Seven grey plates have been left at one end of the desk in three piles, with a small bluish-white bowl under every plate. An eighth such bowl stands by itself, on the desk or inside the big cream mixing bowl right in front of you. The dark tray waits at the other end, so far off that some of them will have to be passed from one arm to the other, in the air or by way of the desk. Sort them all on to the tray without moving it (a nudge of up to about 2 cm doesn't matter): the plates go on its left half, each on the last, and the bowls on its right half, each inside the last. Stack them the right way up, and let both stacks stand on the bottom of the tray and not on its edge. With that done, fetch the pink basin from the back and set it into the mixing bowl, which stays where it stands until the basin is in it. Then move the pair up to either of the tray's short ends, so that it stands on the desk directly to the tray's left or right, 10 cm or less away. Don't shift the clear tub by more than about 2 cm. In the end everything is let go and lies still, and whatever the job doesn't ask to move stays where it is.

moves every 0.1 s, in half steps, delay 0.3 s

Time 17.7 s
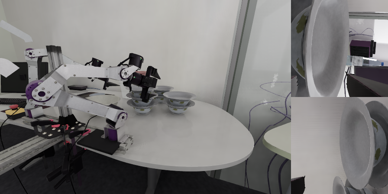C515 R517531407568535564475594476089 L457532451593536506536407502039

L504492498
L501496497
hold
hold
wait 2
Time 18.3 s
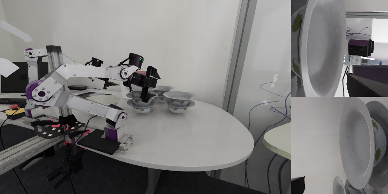C515 R517531407568535564475594476089 L457531451594535506535406502039

L512510502499500498500
L522520501500500496500
L529534501
L529538501497500499500
L534536503
L536536504
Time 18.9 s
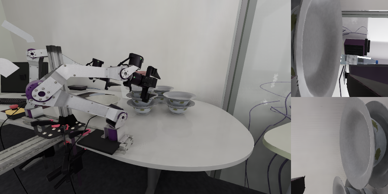C515 R517531407568535564475594476089 L459531451595532506532405501039

L536532504
L532526504
L523518503500498500483
L517512504500498500483
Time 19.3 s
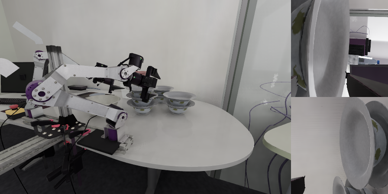C515 R517531407568535564475594476089 L466538450595531505531405501039

L510508502500498500468
L505504502500498500476
L501500502500498500490
L501500502
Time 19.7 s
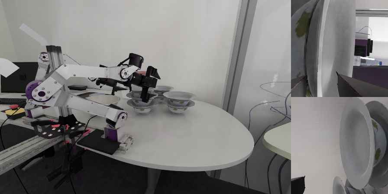C515 R517531407568535564475594476089 L470541451595531505531405501017

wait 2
L501486502
L501476502
L501462502499500498498
L501450502
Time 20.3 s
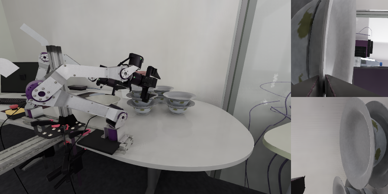C515 R517531407568535564475594476089 L470541451595531506531405501003

L501440502501500493498
L501430502502500490498
L501446502502500490498
L501466502501500493498
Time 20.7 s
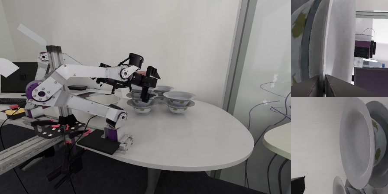C515 R517531407568535564475594476089 L470539451594534505534406503003

L500480500
L501482502
L501482502
L501482502
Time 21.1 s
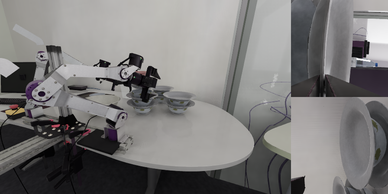C515 R517531407568535564475594476089 L470533451595531506531405502003

L500486500
L500490500
L500492500
L500496500
